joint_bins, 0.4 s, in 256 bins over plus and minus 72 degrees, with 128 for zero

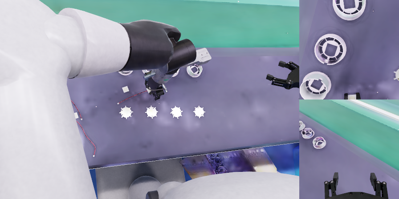R joints 61 106 -97 -106 69 -7 27, 371 -382 136, 66 49 -57, 60 -80 0, 69. L joints -93 9 124 -85 -105 58 7, 363 25 13, -1 1 -100, -93 -37 0, 17. Camera 158 191 707, 23 -22 -95, -10 -98 20

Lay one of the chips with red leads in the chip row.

128 128 128 128 128 128 128 255 128 128 128 127 126 128 131 114
